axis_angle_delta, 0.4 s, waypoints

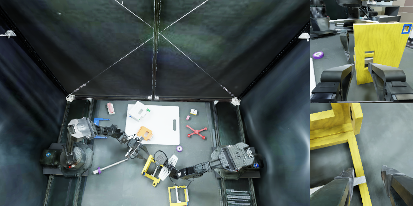R -12 -43 38, 39 52 -76, 80 -60 1, 26. L 15 33 72, -57 -79 -24, -81 58 0, 25. Camera -177 10 1254, 42 -2 -91, 2 -100 3

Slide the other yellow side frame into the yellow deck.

right position: -6.4 -3.4 3.4; rotation: -0.19 -0.43 0.88 21.8; gripper: 2.5
left position: 8.3 -0.5 4.0; rotation: -0.09 -0.32 0.94 13.3; gripper: 2.4
